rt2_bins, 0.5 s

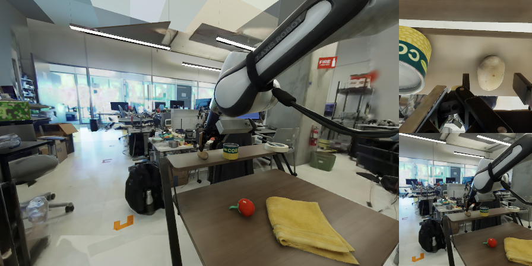R 847 223 180, 45 4 -89, -10 99 -1, 58. Camera 364 476 340, 90 -40 -18, -40 -92 3

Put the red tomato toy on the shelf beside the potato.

0 52 99 75 121 184 132 47
